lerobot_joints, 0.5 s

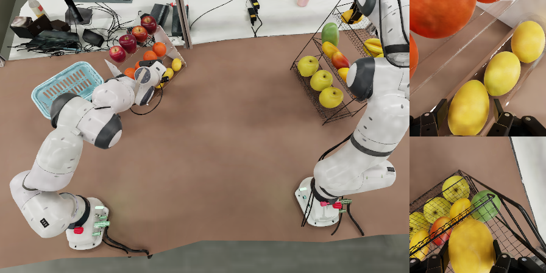R joints -5 24 -16 -72 3 104 -86, 692 -742 397, 13 -12 -98, 92 -37 16, 58. L joints -52 51 25 -100 -6 176 -33, 697 191 41, 54 -4 -84, -1 -100 3, 70. Camera -160 -21 1158, 40 -2 -92, -9 -100 -2
{"right_j1.pos": -4.6, "right_j2.pos": 24.2, "right_j3.pos": -15.7, "right_j4.pos": -71.5, "right_j5.pos": 3.4, "right_j6.pos": 103.8, "right_j7.pos": -86.3, "right_grip.pos": 65, "left_j1.pos": -51.6, "left_j2.pos": 50.6, "left_j3.pos": 24.6, "left_j4.pos": -100.2, "left_j5.pos": -5.7, "left_j6.pos": 176.0, "left_j7.pos": -33.0, "left_grip.pos": 78}

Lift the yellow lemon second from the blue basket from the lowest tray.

{"right_j1.pos": -5.0, "right_j2.pos": 24.8, "right_j3.pos": -15.4, "right_j4.pos": -70.8, "right_j5.pos": 3.6, "right_j6.pos": 103.1, "right_j7.pos": -86.4, "right_grip.pos": 82, "left_j1.pos": -51.6, "left_j2.pos": 49.9, "left_j3.pos": 24.4, "left_j4.pos": -100.6, "left_j5.pos": -6.1, "left_j6.pos": 175.4, "left_j7.pos": -32.6, "left_grip.pos": 17}
